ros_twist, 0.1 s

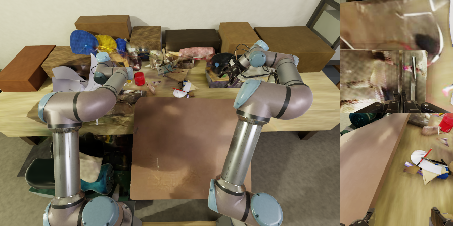R 762 -309 161, 0 55 -84, 97 22 14, 88. L 816 431 54, 11 -1 -99, 10 100 0, 6. Camera -108 36 922, 63 1 -78, -1 -100 -2

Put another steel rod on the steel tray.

right_twist: {linear: {x: 0.000, y: 0.000, z: 0.000}, angular: {x: 0.00, y: 0.00, z: 0.00}}
right_gripper: {position: 0.088}
left_twist: {linear: {x: 0.000, y: 0.000, z: 0.000}, angular: {x: 0.00, y: 0.00, z: 0.00}}
left_gripper: {position: 0.019}
